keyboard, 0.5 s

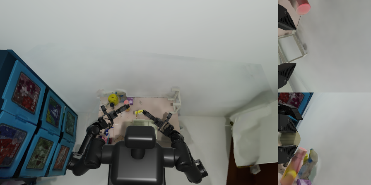R 65 1224 460, -78 2 62, 30 89 35, 26. L -79 1204 507, 79 11 60, 37 -87 -33, 75. Camera 1464, 2 88 47, 100 -2 0

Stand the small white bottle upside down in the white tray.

R> d9 f36 s23 i5 q5 l20 x26 L> a16 f36 w20 i4 e3 j21 z7
